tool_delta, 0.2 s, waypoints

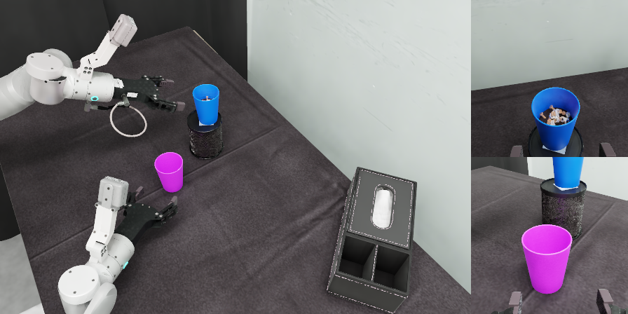R -167 703 491, 32 24 92, 94 -2 -33, 72. L -133 574 673, 83 43 35, 39 -1 -92, 72. Camera 773, 0 76 65, 100 0 0

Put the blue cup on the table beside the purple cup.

R498485505501500501500 L502500499500501500500
